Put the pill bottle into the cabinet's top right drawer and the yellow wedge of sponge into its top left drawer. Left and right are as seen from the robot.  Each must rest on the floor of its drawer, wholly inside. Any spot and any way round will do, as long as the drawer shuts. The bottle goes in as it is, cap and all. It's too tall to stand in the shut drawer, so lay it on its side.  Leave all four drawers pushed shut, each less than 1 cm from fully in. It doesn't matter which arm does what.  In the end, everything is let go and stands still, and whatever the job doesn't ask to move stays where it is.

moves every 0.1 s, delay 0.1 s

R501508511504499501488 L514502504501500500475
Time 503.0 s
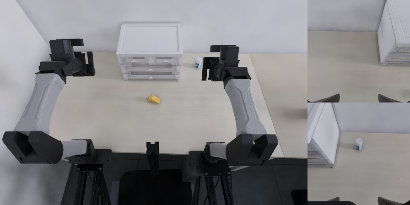C561 R562666374502568573600499499073 L415655375500567575600501499073

R503516522509498501488 L529504507502500500475
R502520524510497501500 L532505508502500500486
R503525526511496501505 L533509510502498500508
R503522532513495501500 L530513512501496500500
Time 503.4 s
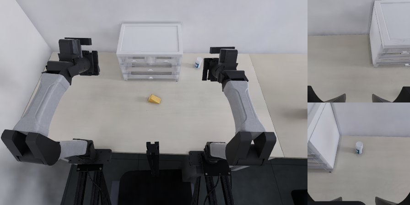C561 R563670378500563578600500500063 L425653376504564577600501494050

R503523538516495501500 L534517513501495501500
R502519531512495501500 L525516510500496501500
R502521531512495501500 L524516510500495501500
R502520532514495501500 L525515510501494501500
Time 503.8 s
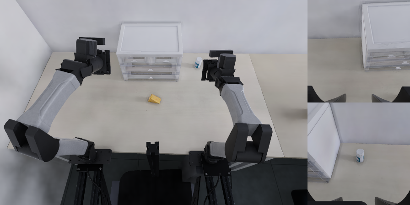C561 R564676386497553585600501503062 L437655379506562578600501492048

R503525535516495501500 L532516512501494501500
R502523526511495501500 L527514509501496501500
R502521527512495501500 L526510511502496500500
R502517529515495501500 L528506513504495500500
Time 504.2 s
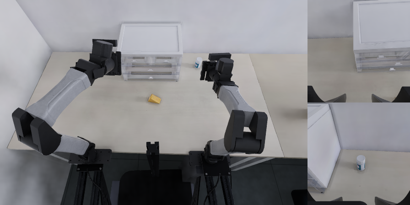C561 R565683395493543590600503507062 L447659381505562578600501493048

R503521533516495501500 L535506515505495500500
R502521523511496501500 L529506512504497500500
R502520522512496501500 L528507512504496500500
R502516524515495501500 L529506513504495500500
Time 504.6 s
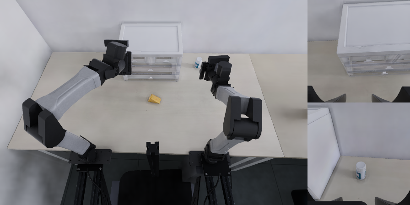C561 R566690403489532594599503510062 L458661384505559580600502492048

R503521529517495501500 L537506515505495500500
R502521519511496501500 L530507510504497500500
R501519517512496502500 L529508510504497500500
R500514519514496502500 L529508511504496500500
